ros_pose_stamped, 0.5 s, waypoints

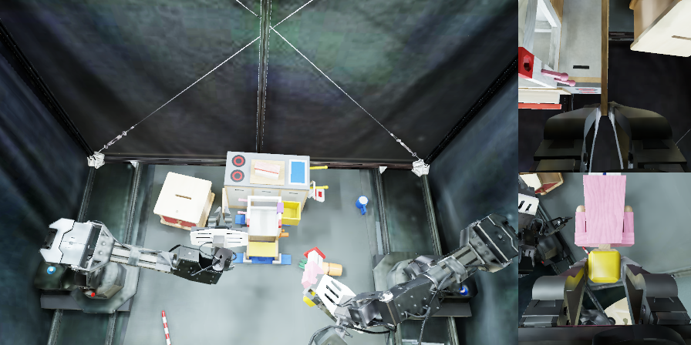R -88 -124 347, 18 52 -84, -49 -69 -53, 32. L 160 101 235, 87 0 -50, -1 100 -2, 6. Camera -214 14 1245, 44 -1 -90, 2 -100 2
right_pose: {position: {x: -0.0879, y: -0.1237, z: 0.3465}, orientation: {x: -0.920, y: 0.270, z: -0.013, w: 0.285}}
right_gripper: {position: 0.0318}
left_pose: {position: {x: 0.1605, y: 0.1005, z: 0.2348}, orientation: {x: -0.012, y: 0.866, z: -0.005, w: 0.500}}
left_gripper: {position: 0.0056}

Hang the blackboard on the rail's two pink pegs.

right_pose: {position: {x: -0.0879, y: -0.1237, z: 0.3467}, orientation: {x: -0.919, y: 0.271, z: -0.013, w: 0.286}}
right_gripper: {position: 0.0000}
left_pose: {position: {x: 0.1616, y: 0.0764, z: 0.2326}, orientation: {x: 0.001, y: 0.869, z: -0.003, w: 0.496}}
left_gripper: {position: 0.0000}
